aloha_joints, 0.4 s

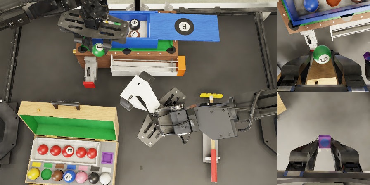R joints 6 14 15 -22 54 54, 26 -39 92, 29 21 -94, 78 -62 10, 21. L joints 24 11 -9 -1 90 -51, 170 98 211, -3 1 -100, -23 -97 -1, 32. Camera -144 -2 782, 33 0 -95, -1 -100 -1
[0.420, 0.185, -0.159, -0.010, 1.576, -0.898, 0.50, 0.096, 0.240, 0.261, -0.391, 0.948, 0.943, 0.33]

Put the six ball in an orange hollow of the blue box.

[0.531, 0.447, -0.490, -0.015, 1.634, -0.997, 0.00, 0.227, 0.537, -0.268, -0.281, 1.175, 0.505, 0.00]
